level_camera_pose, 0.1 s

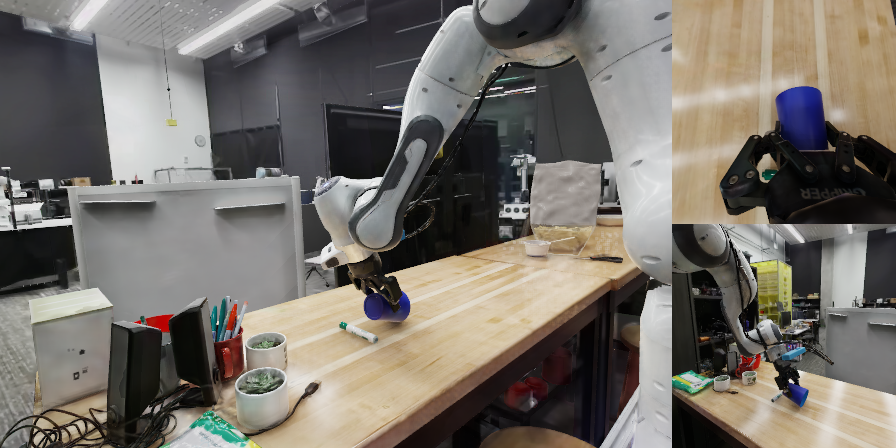R 107 303 846, 37 87 32, 63 2 -78, 71. Camera 358, 0 12 99, 100 4 0
R527576462537587532563502422071

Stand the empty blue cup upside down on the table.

R526571459507599510561504421032
